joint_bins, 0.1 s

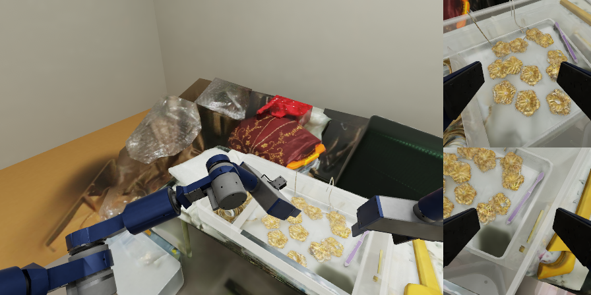R joints -42 39 66 -134 65 121 66, 429 -383 157, 37 -7 -93, -22 -98 -1, 86. L joints -136 -115 156 -70 -24 64 -13, 544 -186 151, 32 -63 -71, -89 -45 0, 86. Torso joints 92. Base. Head 0 34. Camera 111 0 631, 83 0 -55, 0 -100 -1

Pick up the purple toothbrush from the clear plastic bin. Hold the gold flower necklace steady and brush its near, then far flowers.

128 128 128 128 128 128 128 255 128 128 128 128 128 128 128 255 128 132 126 130 128 128
